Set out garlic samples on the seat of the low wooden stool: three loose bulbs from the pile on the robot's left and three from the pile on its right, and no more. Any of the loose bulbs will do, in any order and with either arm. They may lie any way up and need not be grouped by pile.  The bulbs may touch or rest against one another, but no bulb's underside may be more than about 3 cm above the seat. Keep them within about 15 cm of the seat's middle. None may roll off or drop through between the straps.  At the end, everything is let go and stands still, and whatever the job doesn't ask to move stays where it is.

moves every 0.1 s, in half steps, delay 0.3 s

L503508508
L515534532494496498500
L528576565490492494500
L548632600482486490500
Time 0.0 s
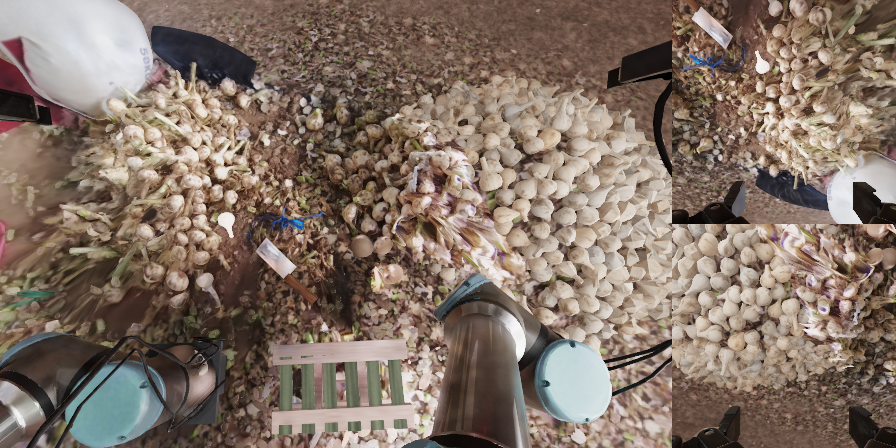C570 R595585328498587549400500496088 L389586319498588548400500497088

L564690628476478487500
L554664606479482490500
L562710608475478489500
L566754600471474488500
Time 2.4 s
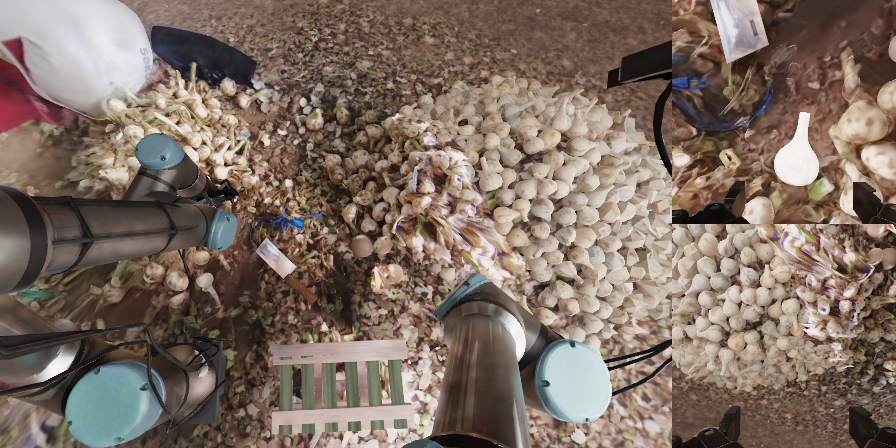C570 R595585328498587549400500496088 L410708332500600500414500448088

hold
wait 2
L502508494500500500473
L506518487500500500473
L505530488500500500473
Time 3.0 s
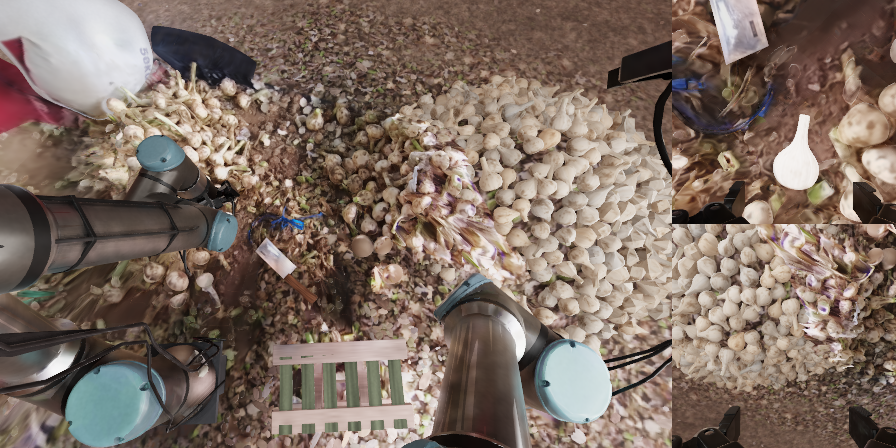C570 R595585328498587549400500496088 L410708332500600500415500448088

L504538490
L502544494500500500480
L501546496500500500494
L500548497
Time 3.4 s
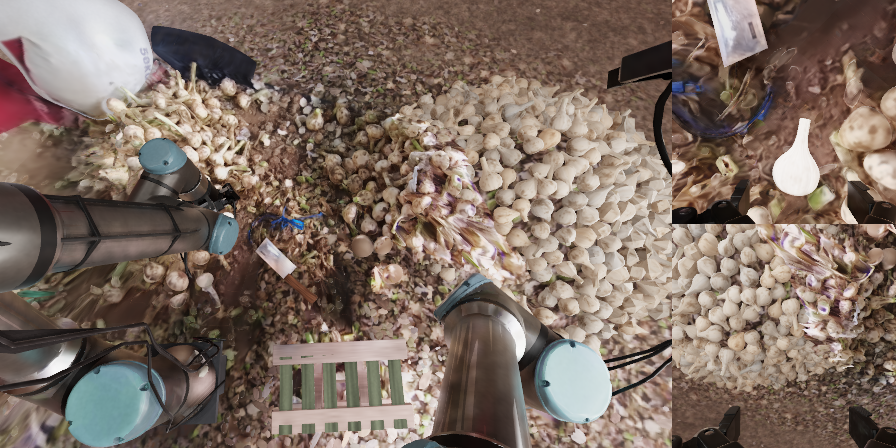C570 R595585328498587549400500496088 L410710331500600500415500448074

L500542500
L500534500
L500528500
L500520500
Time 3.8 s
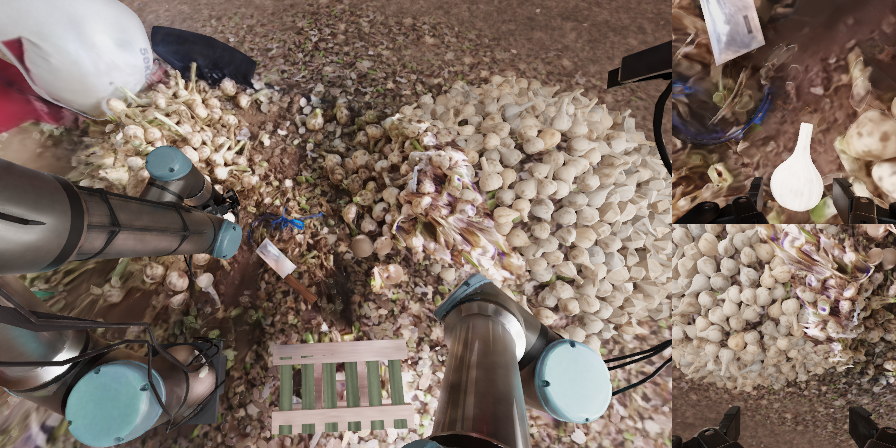C570 R595585328498587549400500496088 L411716330500600500415500448061

L500514500
L500508500500500500460
L500506500500500500460
L499504502500500500460
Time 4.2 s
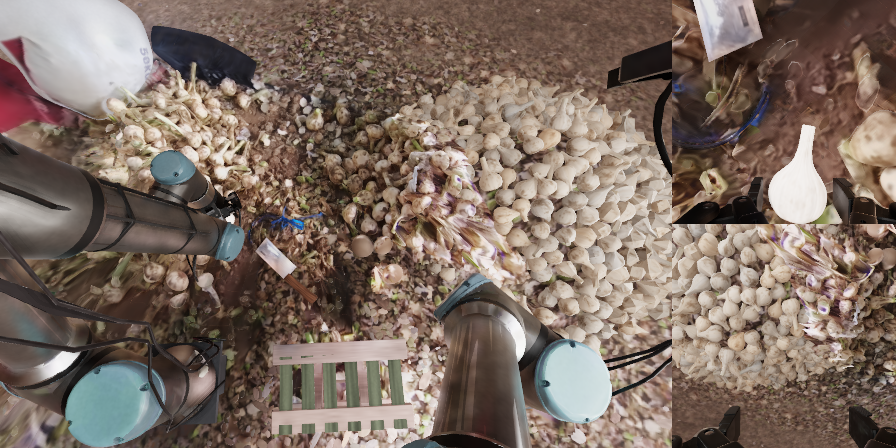C570 R595585328498587549400500496088 L411719330500600500415500448061

hold
L499490502500500500460
L499476502500500500460
L499464502500500500460
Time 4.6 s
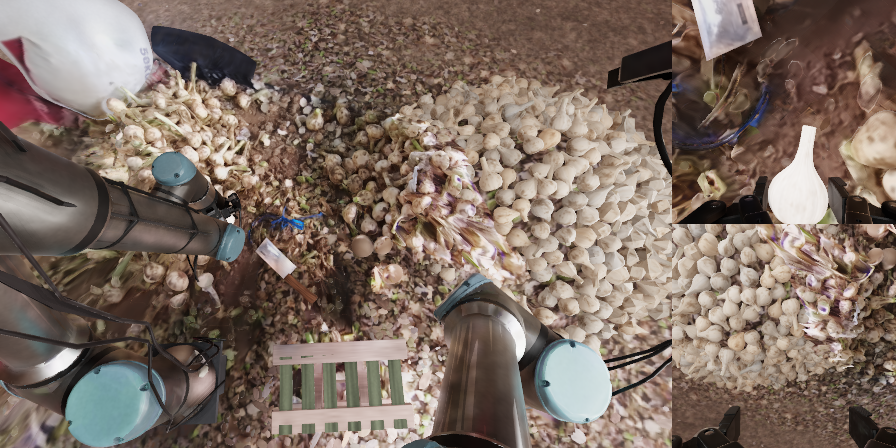C570 R595585328498587549400500496088 L411720330500600500415500448049

L500454503500500500460
L500450503
L502448501
L502448501
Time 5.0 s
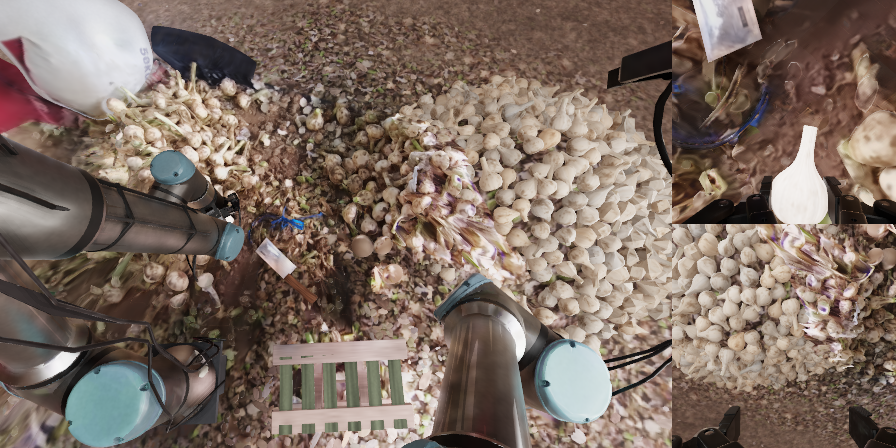C570 R595585328498587549400500496088 L411718330500600500415500448045

L502448501
L500456503
L500468503
L500480503
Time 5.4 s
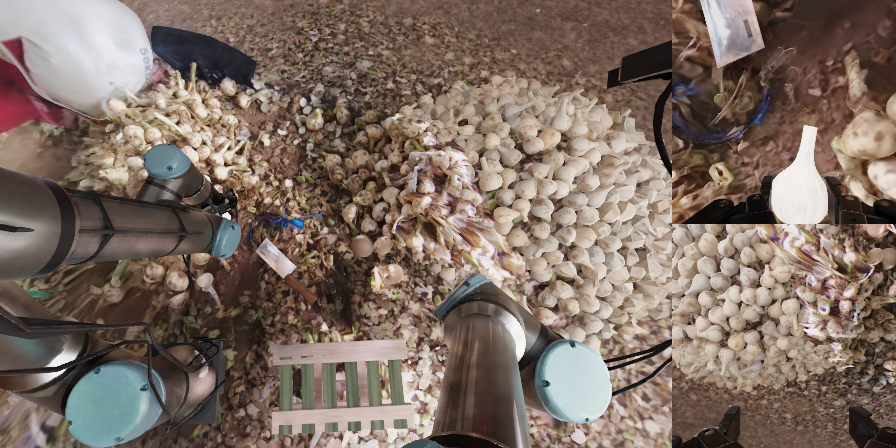C570 R595585328498587549400500496088 L411713330500600499415500448045

L500488503
L502492501
L502494501
L502496501
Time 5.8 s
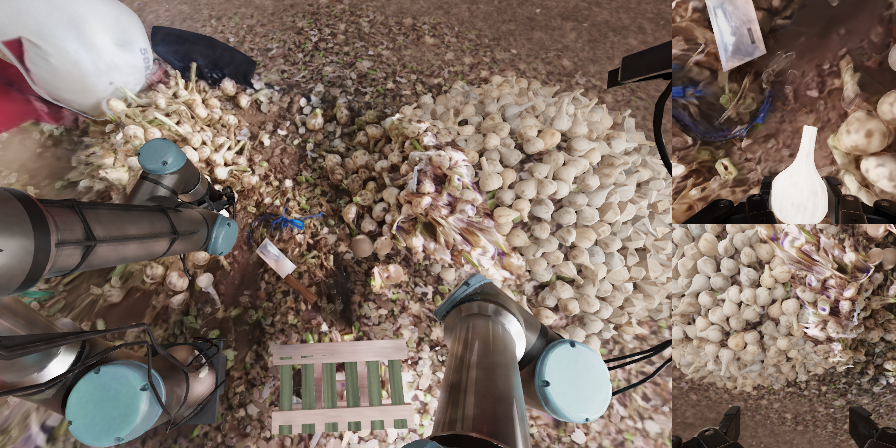C570 R595585328498587549400500496088 L411709330500600499415500448045

hold
hold
L506498500
L518494497502502501490
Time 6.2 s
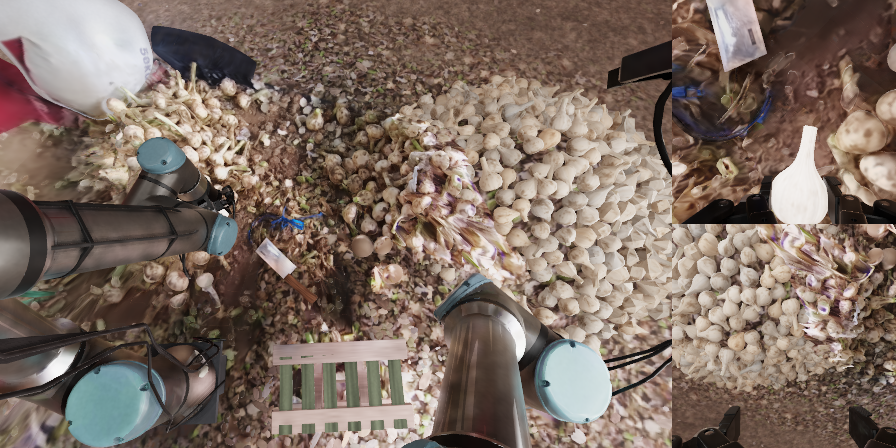C570 R595585328498587549400500496088 L411708330500600499415500448045

L542486492
L570478484500506500490
L599470472500508500490
L626462459500512500490
L651454443500514500490
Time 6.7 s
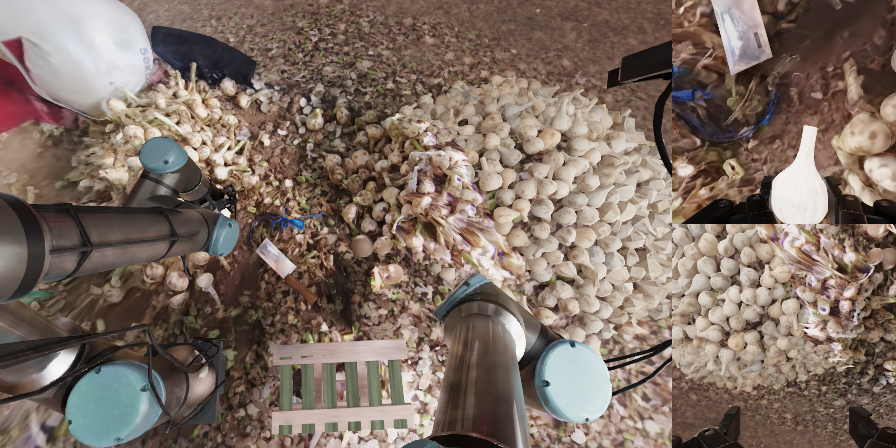C570 R595585328498587549400500496088 L413707330500600500414500448045

L671446423499516502490
L683440400499516502490
L689436378499518502490
L690434356500520500490
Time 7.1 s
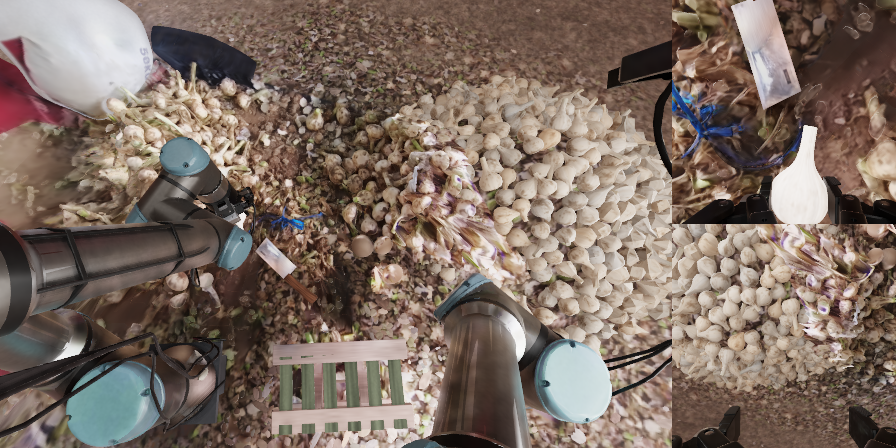C570 R595585328498587549400500496088 L427702326500600500412500452045

L684434332500520500490
L673434311500522500490
L626452350500516500490
L611454337500518500490
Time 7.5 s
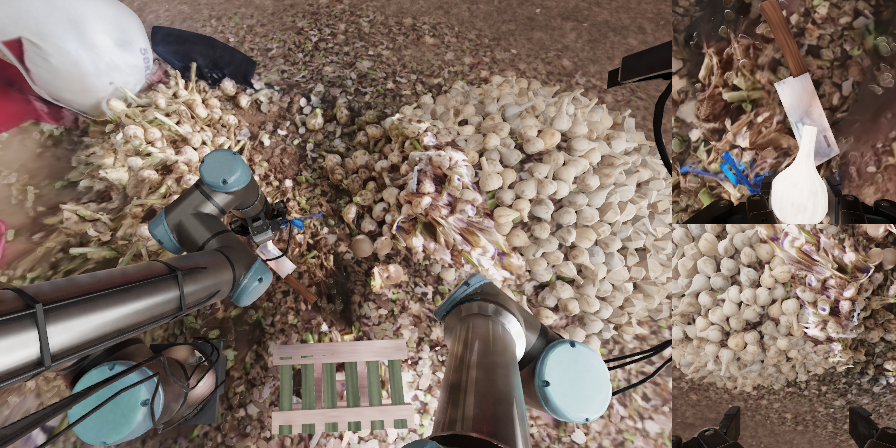C570 R595585328498587549400500496088 L451694313500600500409500459045

L597454325499518502490
L589452301499520502490
L576452282500522503490
L557454274502524501490
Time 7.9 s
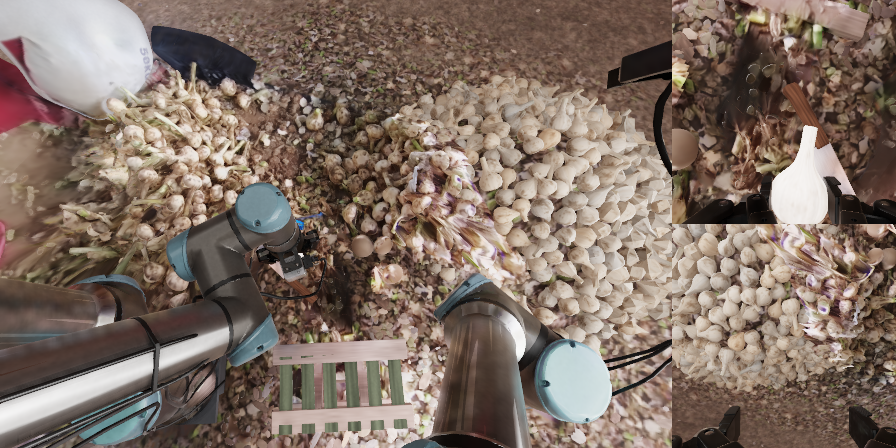C570 R595585328498587549400500496088 L469687293501600500406500466045

L536458274500524500490
L515462282500524500490
L496468295500522500490
L480472310500522500490
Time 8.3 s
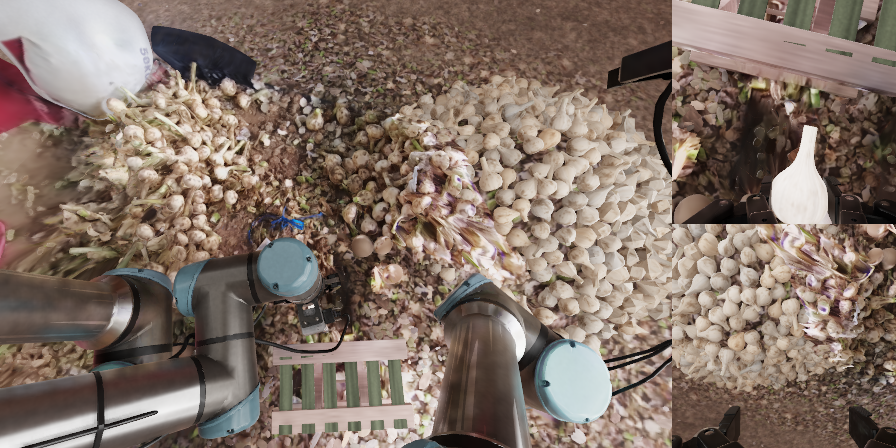C570 R595585328498587549400500496088 L479681268500600500403500475045

L467478328502520501490
L459482347502520501490
L453488366502518501490
L451490386500516500490
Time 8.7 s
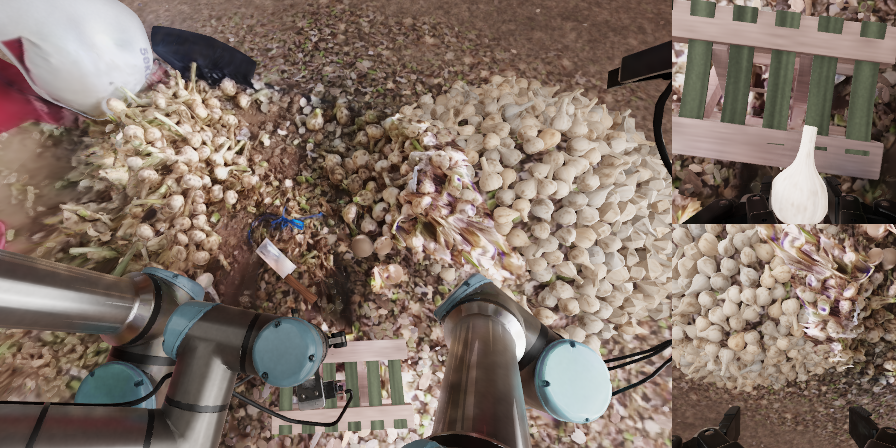C570 R595585328498587549400500496088 L481677243500600500401500484045

L453494405500514500490
L458496423500512500490
L465498443500508500490
L473500461502506501490
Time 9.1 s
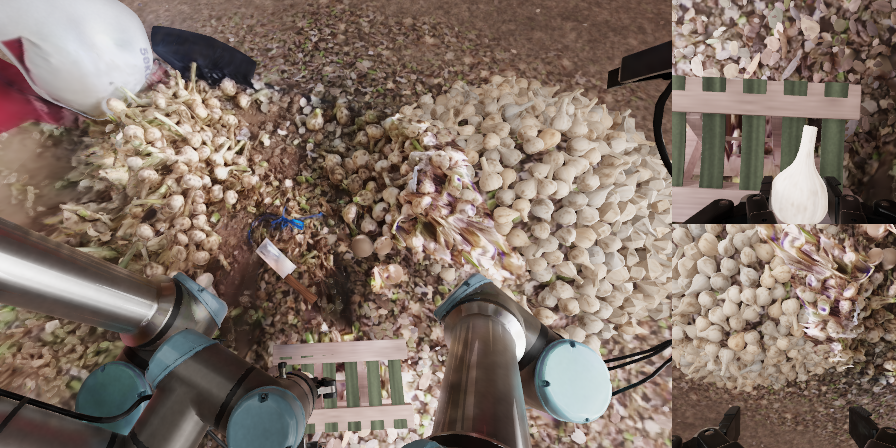C570 R595585328498587549400500496088 L476674225500600500400500492045

L483502477
L489502488
L494504495
L496504499
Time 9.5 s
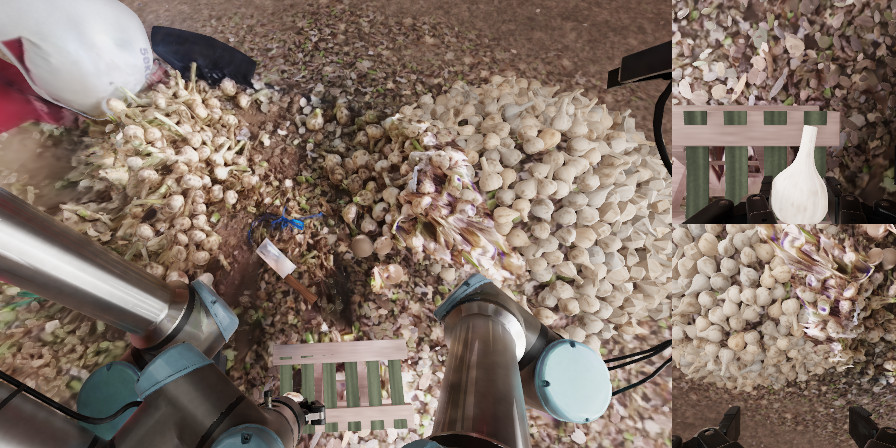C570 R595585328498587549400500496088 L471674217500600500400500496045

L497504500
hold
hold
hold
